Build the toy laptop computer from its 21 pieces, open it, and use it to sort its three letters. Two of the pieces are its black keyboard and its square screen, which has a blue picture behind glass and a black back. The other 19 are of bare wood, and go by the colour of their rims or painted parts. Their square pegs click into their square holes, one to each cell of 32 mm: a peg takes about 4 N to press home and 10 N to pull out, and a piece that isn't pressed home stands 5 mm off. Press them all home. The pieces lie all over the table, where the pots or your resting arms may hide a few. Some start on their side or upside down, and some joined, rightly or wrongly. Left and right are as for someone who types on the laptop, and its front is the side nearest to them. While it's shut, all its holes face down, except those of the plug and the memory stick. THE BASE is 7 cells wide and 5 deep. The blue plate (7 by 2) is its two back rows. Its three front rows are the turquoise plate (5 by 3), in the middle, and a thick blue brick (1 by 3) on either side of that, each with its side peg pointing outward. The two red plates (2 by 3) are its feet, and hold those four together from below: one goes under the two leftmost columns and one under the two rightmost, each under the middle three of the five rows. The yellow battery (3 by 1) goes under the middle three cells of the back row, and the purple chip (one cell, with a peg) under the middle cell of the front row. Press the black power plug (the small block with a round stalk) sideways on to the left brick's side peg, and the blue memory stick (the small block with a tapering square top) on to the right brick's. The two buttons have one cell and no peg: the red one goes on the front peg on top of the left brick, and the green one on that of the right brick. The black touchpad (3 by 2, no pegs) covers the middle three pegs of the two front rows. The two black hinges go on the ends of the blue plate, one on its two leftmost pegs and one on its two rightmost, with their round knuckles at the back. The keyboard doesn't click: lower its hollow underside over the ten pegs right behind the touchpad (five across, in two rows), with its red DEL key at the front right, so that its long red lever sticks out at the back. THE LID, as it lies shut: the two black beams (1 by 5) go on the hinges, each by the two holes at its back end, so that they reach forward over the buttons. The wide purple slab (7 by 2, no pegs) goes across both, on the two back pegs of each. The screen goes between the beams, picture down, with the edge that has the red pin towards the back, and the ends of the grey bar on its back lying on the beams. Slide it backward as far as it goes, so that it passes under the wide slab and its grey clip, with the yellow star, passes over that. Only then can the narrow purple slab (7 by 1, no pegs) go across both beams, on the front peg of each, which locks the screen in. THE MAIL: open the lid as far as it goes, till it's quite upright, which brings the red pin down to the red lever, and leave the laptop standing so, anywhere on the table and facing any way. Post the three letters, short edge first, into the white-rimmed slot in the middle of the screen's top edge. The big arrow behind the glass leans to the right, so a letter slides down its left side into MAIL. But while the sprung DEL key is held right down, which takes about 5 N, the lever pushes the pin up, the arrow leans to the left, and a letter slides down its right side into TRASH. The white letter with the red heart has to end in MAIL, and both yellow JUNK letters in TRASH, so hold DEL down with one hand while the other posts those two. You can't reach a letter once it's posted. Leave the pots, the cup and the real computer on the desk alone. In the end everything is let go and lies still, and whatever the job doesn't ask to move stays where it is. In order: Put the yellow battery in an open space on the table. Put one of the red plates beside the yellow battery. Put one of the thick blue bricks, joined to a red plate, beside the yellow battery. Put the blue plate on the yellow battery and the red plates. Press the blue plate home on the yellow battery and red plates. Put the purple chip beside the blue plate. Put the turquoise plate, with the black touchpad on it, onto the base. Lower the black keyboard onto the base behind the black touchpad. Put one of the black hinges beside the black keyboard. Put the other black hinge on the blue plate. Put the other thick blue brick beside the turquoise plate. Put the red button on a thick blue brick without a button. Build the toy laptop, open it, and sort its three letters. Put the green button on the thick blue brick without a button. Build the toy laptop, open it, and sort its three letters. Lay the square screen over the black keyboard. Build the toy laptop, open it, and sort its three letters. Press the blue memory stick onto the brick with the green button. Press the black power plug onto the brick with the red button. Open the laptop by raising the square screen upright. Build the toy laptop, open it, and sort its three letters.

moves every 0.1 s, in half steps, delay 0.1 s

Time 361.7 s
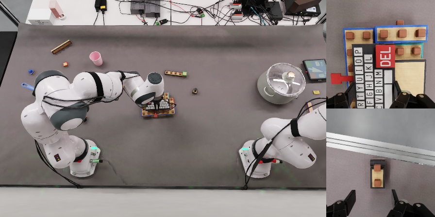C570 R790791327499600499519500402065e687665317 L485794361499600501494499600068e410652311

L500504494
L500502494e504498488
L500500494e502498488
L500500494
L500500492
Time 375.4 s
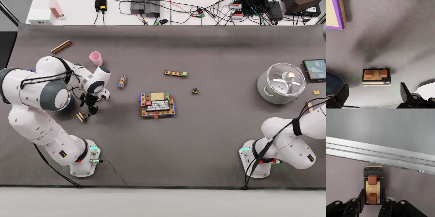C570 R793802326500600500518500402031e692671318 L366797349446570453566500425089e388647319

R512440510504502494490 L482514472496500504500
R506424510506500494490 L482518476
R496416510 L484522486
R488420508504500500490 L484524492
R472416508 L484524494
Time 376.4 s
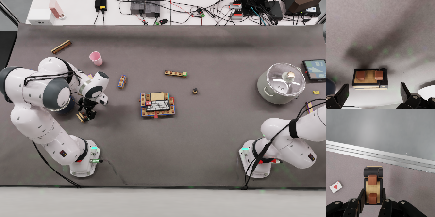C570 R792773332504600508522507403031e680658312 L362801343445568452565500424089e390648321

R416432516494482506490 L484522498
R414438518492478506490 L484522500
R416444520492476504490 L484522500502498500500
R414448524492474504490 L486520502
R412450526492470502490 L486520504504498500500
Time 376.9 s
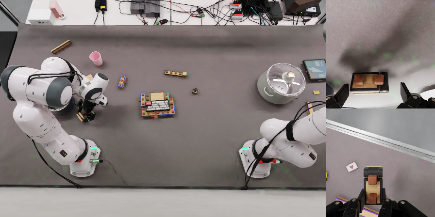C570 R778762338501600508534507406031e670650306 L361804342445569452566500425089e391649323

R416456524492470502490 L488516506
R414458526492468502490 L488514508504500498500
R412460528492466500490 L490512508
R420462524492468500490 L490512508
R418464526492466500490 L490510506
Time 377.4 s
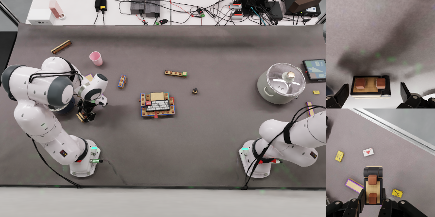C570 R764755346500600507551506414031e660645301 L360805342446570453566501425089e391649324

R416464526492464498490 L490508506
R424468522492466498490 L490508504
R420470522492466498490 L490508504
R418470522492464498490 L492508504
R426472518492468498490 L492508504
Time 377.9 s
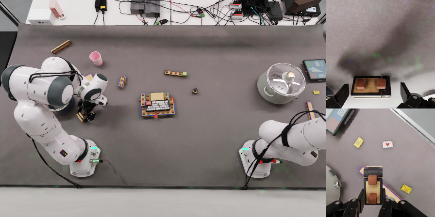C570 R750751354498600506568505427031e653642295 L360805342446570453566501425089e391649324

R424472520492466496490 L492508504
R420472520492464496490 L492508504
R428474516492468496490 L492508504
R424474516492466496490 L492508504
R424474518492464494490 L492506502
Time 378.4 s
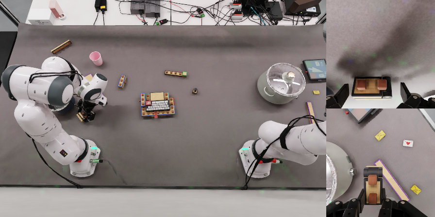C570 R735748361498600505581505442031e646641290 L360806343446570454566501425089e391649324

R432476514492468494490 L496504502
R428478514492466494490
R424478514492464494490
R434480510494468494490
R430480512494466494490
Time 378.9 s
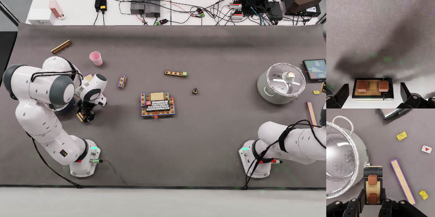C570 R720746368498600504592504460031e641640285 L359807343446570453566501425089e391650325

R428478514494464494490
R436480510492468494490
R432480512492466494490
R428482512492464494490
R438482508494468492490
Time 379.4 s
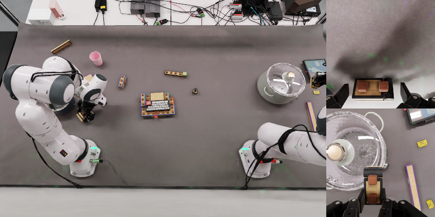C570 R706744374497600503598504480031e638641281 L359807343446570453566501425089e391650325

R434482510494466492490
R430482510494464492490
R438484508494468492490
R432484510494466494490
R430484510494464494490
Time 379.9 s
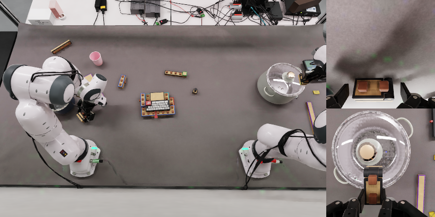C570 R691744379497600502600503501031e636641277 L359807343446570454566501425089e391650325

R438486508494468494490
R432486510496466494490
R426486512496466494490
R434486508496468494490
R428486510496468496490
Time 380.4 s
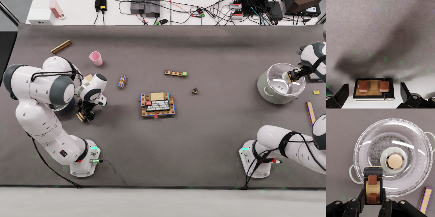C570 R677743383499600501597501523031e635641275 L359807343446570454566501425089e391650325

R424486510498466496490
R432486510498470498490
R424488510498468498490
R418488510498466498490
R426488508498468498490
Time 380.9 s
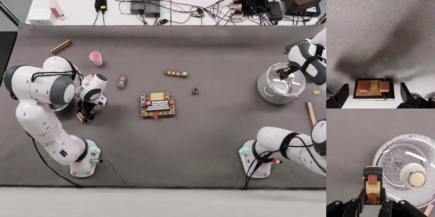C570 R663743386500600500590500543031e635641274 L359807343446570454566501425089e392650325

R422490508498468500490
R418490510498466500490
R428490508498470500490
R426490508498470498490
R430492508498470498490
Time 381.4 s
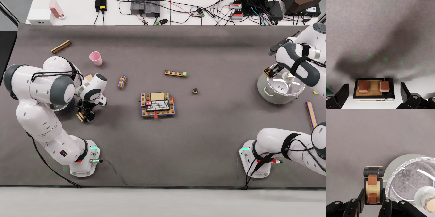C570 R648744389500600500580500561031e635641274 L359807343446570454566501425089e392650325

R436492508498472498490
R446494506498478500490
R458494506498482500490
R466494506498484500490
R472494506498486500490
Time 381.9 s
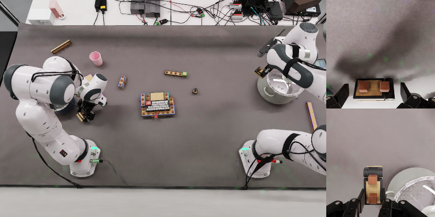C570 R637744390500600500570500572031e635641274 L359807343446570454566501425089e392650325

R474492506498488500490
R476492506498490500490
R478492506498490498490
R478492508498490498490
R480492508498492498490
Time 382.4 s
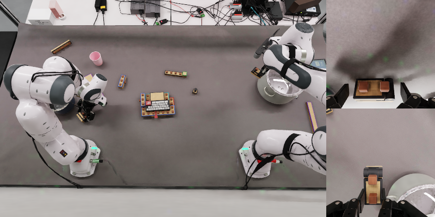C570 R633744389500600500564500576031e635641274 L359807343446570454566501425089e392650325

R486492508498494500490
R492492508
R496492508
R498492508
R498492508
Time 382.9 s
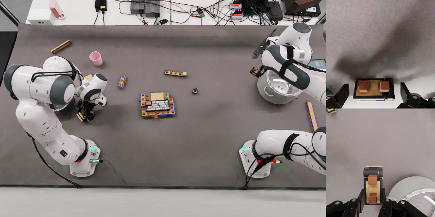C570 R631744389500600500563500578031e635641274 L359807343446570454566501425089e392650325

R498492508
R498494508
R500496506
R500500504
hold
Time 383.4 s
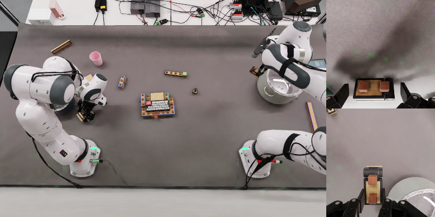C570 R631742390500600500562500578031e635641275 L359807343446570454566501425089e392650325

hold
R472504504498490498490
R442506510498478498490
R416510512498470498490
R428510512498476500490
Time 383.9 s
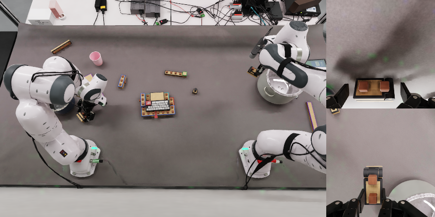C570 R625743391500600499556500583031e634641276 L359807343446570454566501425089e392650325

R426510510498474500490
R426508510500470502490
R430508510500470502490
R420508510502468502490
R414510510502466500490
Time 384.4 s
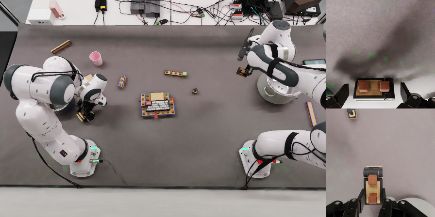C570 R611745391500600498539502592031e634641281 L359807343446570454566501425089e392650325

R420510510502470500490
R416510512502468502490
R412512512504466502490
R420512514504468502490
R416512510504468502490
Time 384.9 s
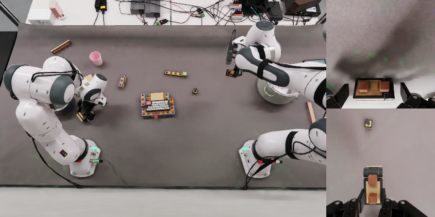C570 R595746391501600497519503598031e632640285 L359807343446570454566501425089e392650325

R412514508504466502490
R418512510504470502490
R414512508504468502490
R412514506502468502490
R418514508502470502490
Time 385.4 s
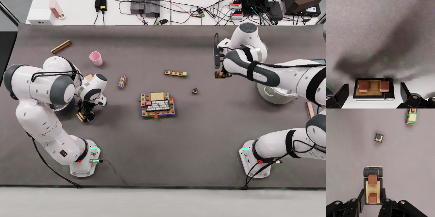C570 R579748390500600497498503600031e630641291 L359807343446570454566501425089e392650325

R414514506504468502490
R412516506504466502490
R418514506504468502490
R416516504504468502490
R414516504506466502490
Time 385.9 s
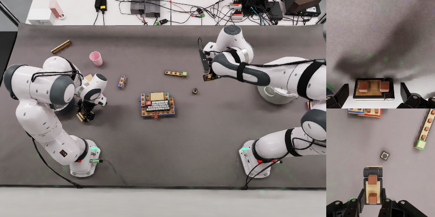C570 R562750388499600496478504597031e627641298 L359807343446570454566501425089e392650325

R420516506506468500490
R418516504506466500490
R416518504508466498490
R422518508508468498490
R418520506508466498490
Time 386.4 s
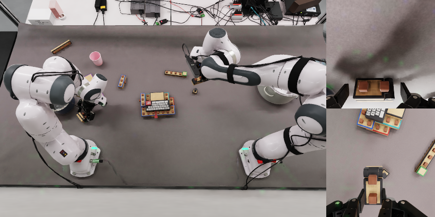C570 R546752385498600495459504591031e623643304 L359807343446570454566501425089e392650325

R416520504508464500490
R420520504508466500490
R416520502508466500490
R414520502508466500490
R416520502508468500490
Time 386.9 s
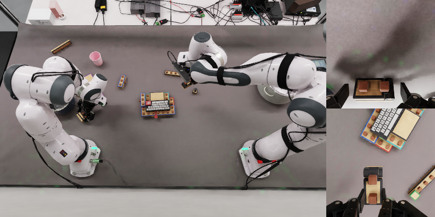C570 R531755382498600495441503580031e618646312 L359807343446570454566501425089e392650325

R414520500508468500490
R410522498508466500490
R416522498508468500490
R412522496508466500490
R410524494506466500490
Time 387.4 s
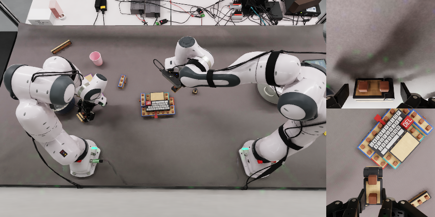C570 R515758378497600495426501567031e611651319 L359807343446570454566501425089e392650325

R416522494506468500490
R414522492506468500490
R414524490506466500490
R420522490508468498490
R416524488508468498490
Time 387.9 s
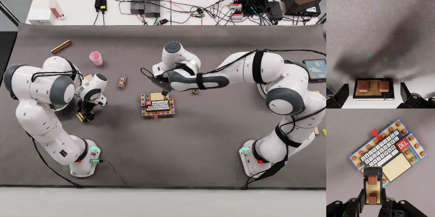C570 R499762374496600495414499551031e604657325 L359807343446570454566501425089e392650325

R414524486508466498490
R416524486506468500490
R414526486506468500490
R412530486506468500490
R416528486508470498490
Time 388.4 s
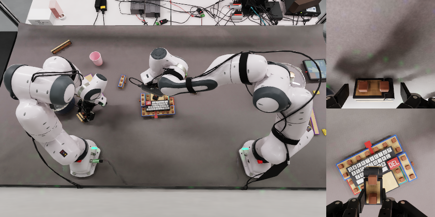C570 R484766369495600495406497534031e594666329 L359807343446570454566501425089e392650325

R414534482508470498490
R414538480508468498490
R420540482508470498490
R428546476508468498490
R440548476508470496490
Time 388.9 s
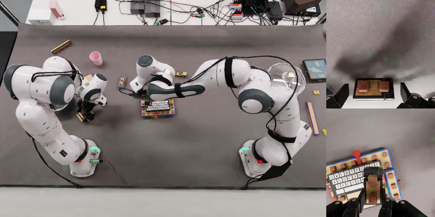C570 R470773363496600494401497516031e584676331 L359807343446570454566501425089e392650325

R450546476508472494490
R464536484508478494490
R472530488510480496490
R480524492510482496490
R486522492512484496490
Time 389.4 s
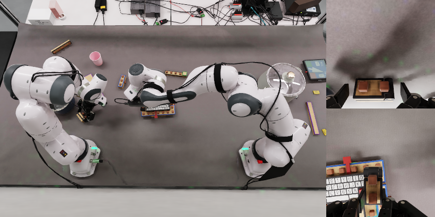C570 R464780357499600494400499502031e578684330 L359807343446570454566501425089e392650325

R490518494510486496490
R490516494510488496490
R492514496510488496490
R490514502512490498490
R488516504514490500490
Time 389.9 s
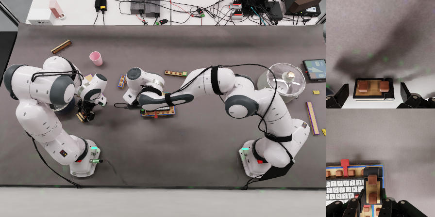C570 R463783354501600494400501496031e576687330 L359807343446570454566501425089e392650325

R488512508512492500490
R486510510512494502490
R486506512512494502490
R486504512512496502490
R486504510512496502490
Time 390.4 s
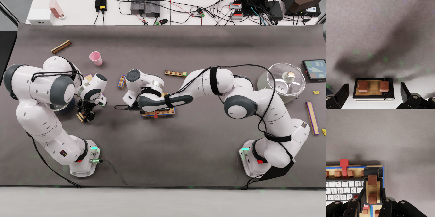C570 R463784354501600495400501495031e575687329 L359807343446570454566501425089e392650325

R486504510512496502490
R488504510510496502490
R488504510510496502490
R488504510510496502490
R488504510510496502490
R488504510510496502490
R490504508510498502490
R492504504506498502490
R496502502
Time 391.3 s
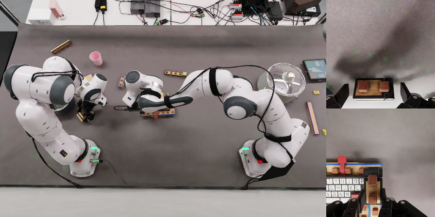C570 R461784355501600499400501493031e575688329 L359807343446570454566501425089e392650325

hold
R498500504
R498500504
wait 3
R502508500 L500500500500500500460
R506518498502502498490 L500500500500500500460
R506522498 L500500500500500500460
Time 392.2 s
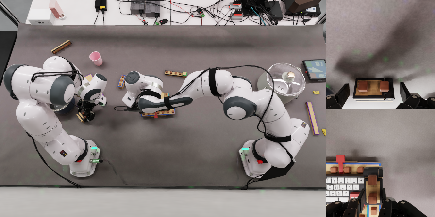C570 R461785356500600500400500492031e574688329 L359807343446570454566501425069e392650325

R506522498 L500500500500500500460
R504518496 L500500500500500500460
R504514498 L500500500500500500460
R504514498 L500500500500500500460
R504514496
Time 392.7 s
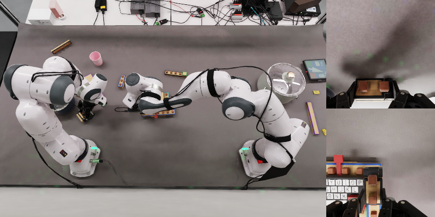C570 R461789356501600500400501492031e574690329 L359807343446570454566501425064e392650325

R506514496
R506516496
R506510498
R504506500
R504502500
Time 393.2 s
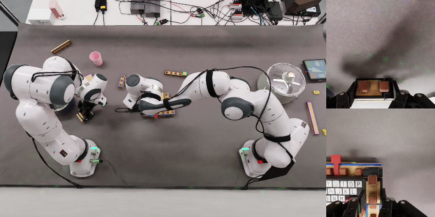C570 R461791356501600500400501492031e573691329 L359807343446570454566501425064e392650325

R504502500
R504502500
R504502500
R504502500
R504502500
R504502500
R504502500
R504502500
R504502500
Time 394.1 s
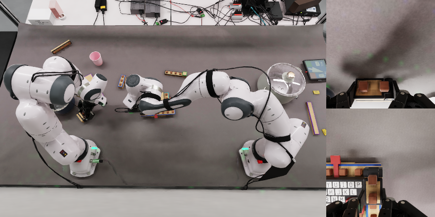C570 R461791356501600500400501493031e573691329 L359807343446570454566501425064e392650325

R504502500
R504502500
R504502500
R504502500
R504502500
R504502500
R504500500
R504500502
R502496500
R500490500
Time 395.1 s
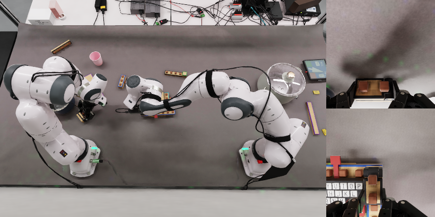C570 R462792356501600500400501493031e573691329 L359807343446570454566501425064e392650325

R500488500
R500488500500500502490
R500486500
R502486500
R502486500
R502486500
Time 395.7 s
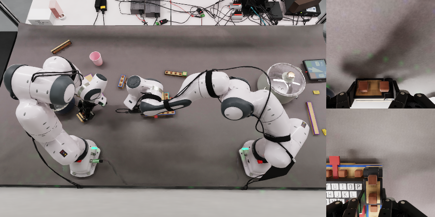C570 R462793356501600501400501493031e573690329 L359807343446570454566501425064e392650325

R502486500
R502486500
R502486500
R502486500
R502488500
R502492498
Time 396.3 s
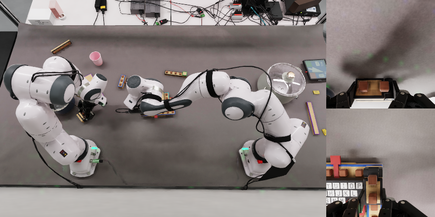C570 R462791356501600501400501493031e574690329 L359807343446570454566501425064e392650325

R500498496
R500502496
R498502494
R498502494
R498502494
R498502494
R498502494
R498502494
R498504494
R500504494
R500504496
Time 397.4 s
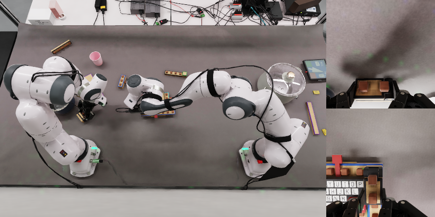C570 R462790356500600501400500493031e574689329 L359807343446570454566501425064e392650325

R500504496
R498504496
R498504496
R498504496
R498504496
R496504494
R496504496
R496504496
R498504498
R498504498
R498504498
R498504498
R498504498
R498504498
R498504498
R498502498
R496502498
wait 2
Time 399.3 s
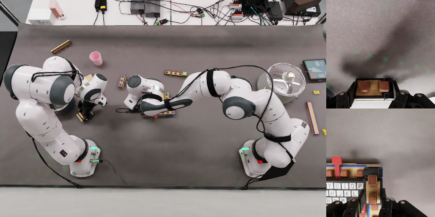C570 R462791355500600501400500493031e574689329 L359807343446570454566501425064e392650325

hold
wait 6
R502506498
R504510496500500498490
R504512496
R504510496
